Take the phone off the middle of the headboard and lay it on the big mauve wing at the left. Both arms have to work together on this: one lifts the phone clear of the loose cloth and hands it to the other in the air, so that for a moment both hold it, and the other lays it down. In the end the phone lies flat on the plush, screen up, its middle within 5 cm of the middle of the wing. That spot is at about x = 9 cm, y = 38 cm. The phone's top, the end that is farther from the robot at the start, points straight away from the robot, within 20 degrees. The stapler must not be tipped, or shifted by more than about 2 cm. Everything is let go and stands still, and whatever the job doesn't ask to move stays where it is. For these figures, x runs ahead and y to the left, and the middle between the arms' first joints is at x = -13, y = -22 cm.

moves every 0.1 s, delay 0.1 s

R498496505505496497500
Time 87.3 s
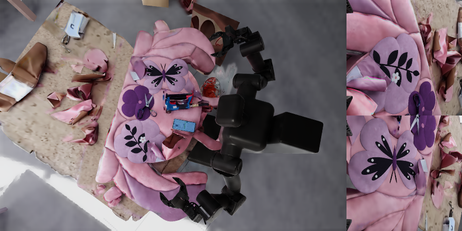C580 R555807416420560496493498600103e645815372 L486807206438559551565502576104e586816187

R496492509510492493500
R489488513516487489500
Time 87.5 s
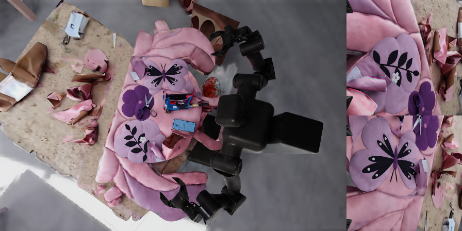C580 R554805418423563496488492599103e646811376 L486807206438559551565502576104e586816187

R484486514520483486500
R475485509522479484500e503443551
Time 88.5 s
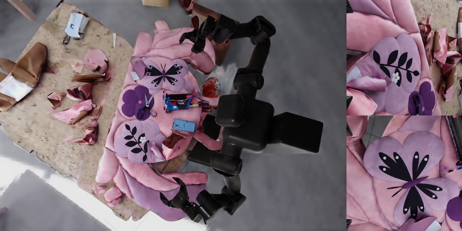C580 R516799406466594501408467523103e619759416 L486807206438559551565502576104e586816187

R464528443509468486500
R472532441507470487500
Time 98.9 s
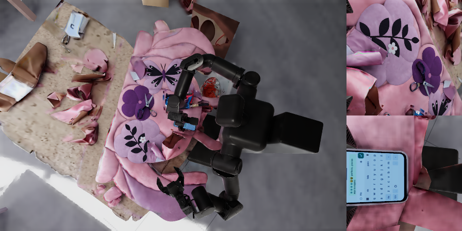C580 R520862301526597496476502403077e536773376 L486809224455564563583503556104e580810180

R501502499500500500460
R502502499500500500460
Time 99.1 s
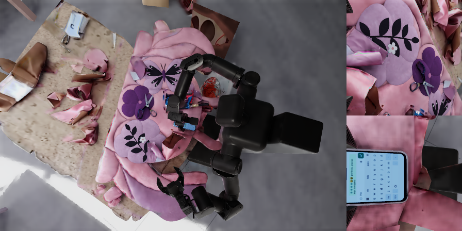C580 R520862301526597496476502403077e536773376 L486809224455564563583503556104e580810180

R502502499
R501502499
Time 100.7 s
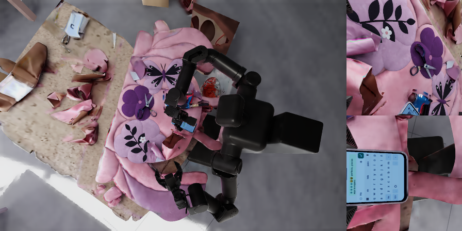C580 R515834297526596486449501414077e537761381 L486809236469567567592503539104e571806175

R474473485497525499490 L498501522497510499500e478485489
R473479484497525500490 L499502521497510499500
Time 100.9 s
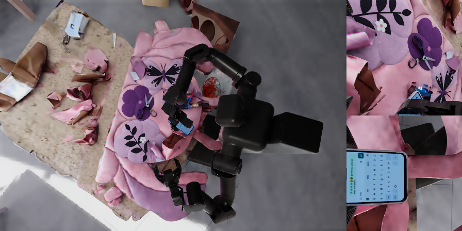C580 R510828294524595479433501425077e537758380 L486810241474569568595503533104e567804173

R472485484498526499490 L499501523498510499500
R472487483497526499490 L498500522498510499500
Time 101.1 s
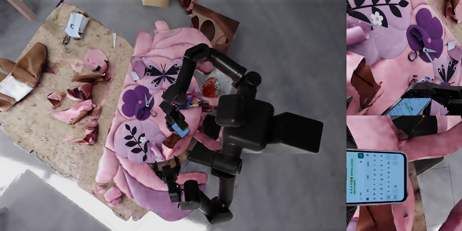C580 R504826291520594474420500440077e536757379 L486810246480570569597502525104e562801172

R472491483497526499490 L498499522497510499500
R472494482497525499490 L498500522497510499500
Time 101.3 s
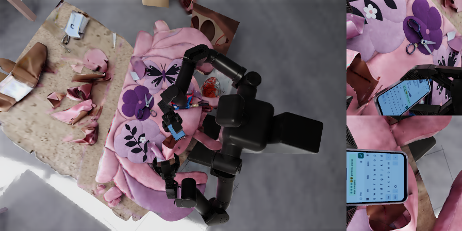C580 R498824287515594468410500457077e535758377 L486811251486571569598501518104e556799171

R472497481497525498490 L498500520498509500500
R472498481497526498490 L498499518498508500500
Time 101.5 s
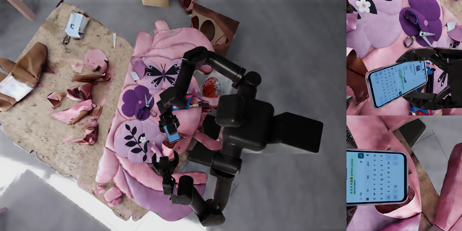C580 R492824284510593465403500475077e533759373 L486811255491572569599501511104e551796170

R479499485498520499490 L498499514499506499500
R486499488498513499490 L497499510499505500500
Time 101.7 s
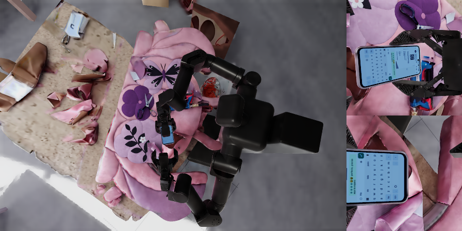C580 R487824281504593463400501491077e532761369 L486811258495573568600500506104e548794170

R493499493498506499490 L498499505
R498498497 L499499501
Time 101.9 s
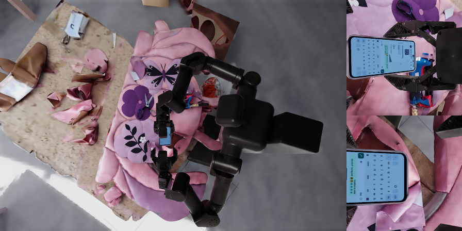C580 R486824280503592462400501496077e531762368 L486811259497573568600501504104e546793170

R500498498
R500498499
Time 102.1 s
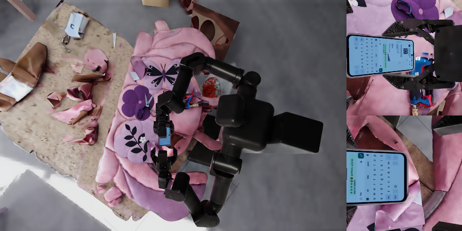C580 R486824279503592461400502496077e531762368 L486811260497573568600501504104e546792170

R500498499
R500498499
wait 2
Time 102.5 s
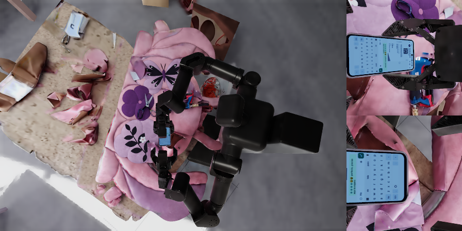C580 R486824279503592461400502496077e531762368 L486811260497573568600501504104e546793170

hold
L499509507501499499494
L499518515501498499494
L502522519501499498492
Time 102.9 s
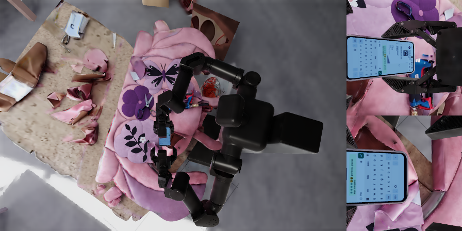C580 R486824279503592461400502496077e531762368 L485814262496573568600500506101e545794171

L503521520501500499495
L503516515
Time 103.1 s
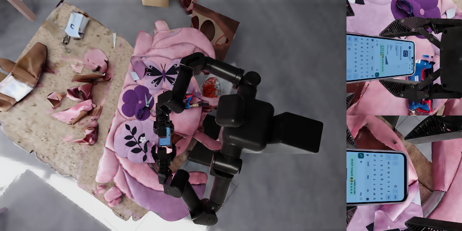C580 R486824279503592461400502496077e531762368 L485819266496573569600500507097e545796172

L503510510
L500504505501500500460
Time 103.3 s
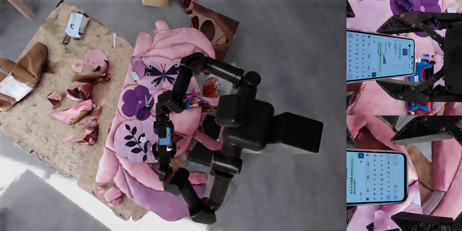C580 R486824279503592461400502496077e531762368 L485821268496573569600499506096e545797173

L500501502501500500460
L500500501500500500460
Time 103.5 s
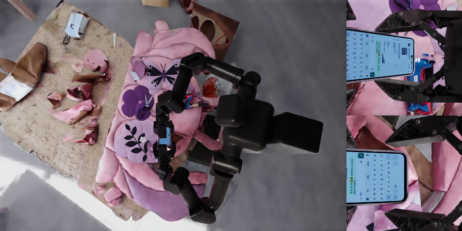C580 R486824279503592461400502496077e531762368 L485821269496572569600499506077e545797173

L500500500500500500460
L500500500500500500460
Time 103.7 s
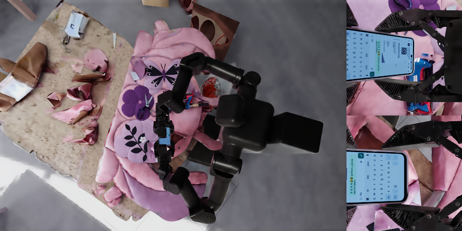C580 R486824279503592461400502496077e531762368 L485821269496572569600499506078e545797173

L500500500500500500460
hold
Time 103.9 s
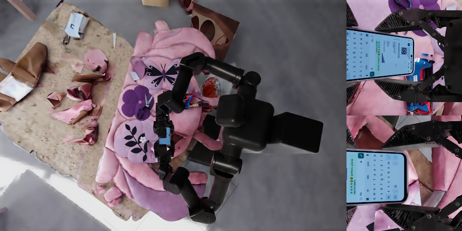C580 R486824279503592461400502496077e531762368 L485821269496572569600499506078e545797173

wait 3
R500500499500500500528
R500500499500500500528
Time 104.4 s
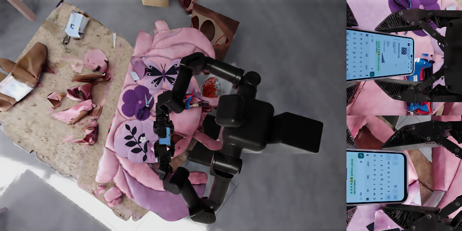C580 R486824279503592461400502496078e531762368 L485821269496572569600499506078e545797173

R500500500500500500524
R499501501501500500512
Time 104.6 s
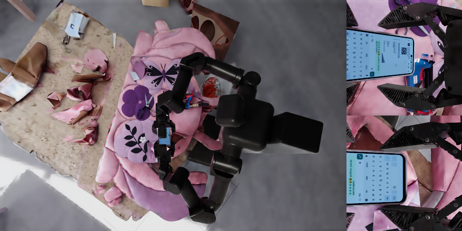C580 R486824279503592461400502496101e531762367 L485821269496572569600499506078e545797173

hold
hold
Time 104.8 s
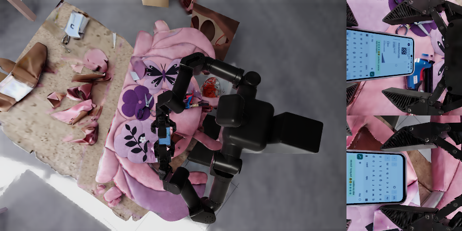C580 R486823279503592461400502496103e531762367 L485821269496572569600499506078e545797173

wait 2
R500490507 L500500490500497500490
R501478513 L500499479500494500490
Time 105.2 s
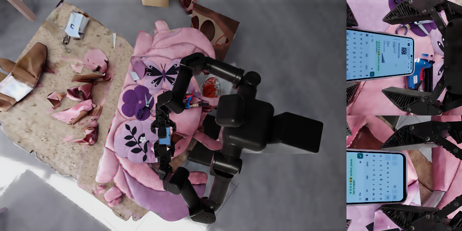C580 R486823279503592461400502496103e531761368 L485821268496572569600499507078e545798173

R502470523 L502500464501489500490
R504469529 L503501454501485501490
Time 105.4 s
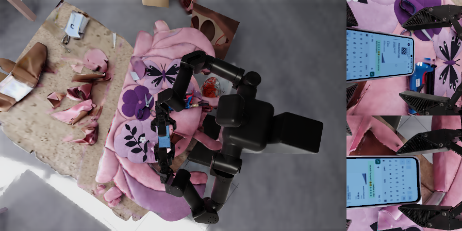C580 R487817284504592461400503496103e533758371 L485820261490572569599500514078e553800172

R506475536 L505504444501482500490
R509480539 L507505438502481500490
